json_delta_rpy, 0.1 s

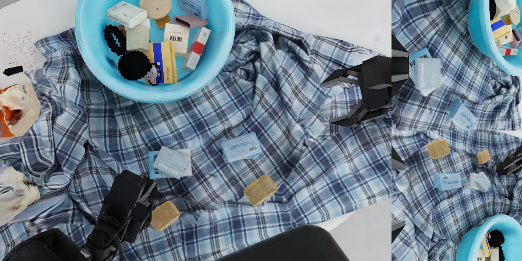R 299 -289 143, 13 69 -71, 98 -18 0, 65. L 269 100 95, 46 -48 -75, -72 -69 0, 22. Camera 153 36 1093, 19 -7 -98, -33 -94 0

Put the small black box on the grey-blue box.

{"left": {"position": {"x": 7.8, "y": -13.9, "z": 5.2}, "rotation": {"roll": -0.2, "pitch": 0.1, "yaw": 0.4}, "grip": 0.00}}
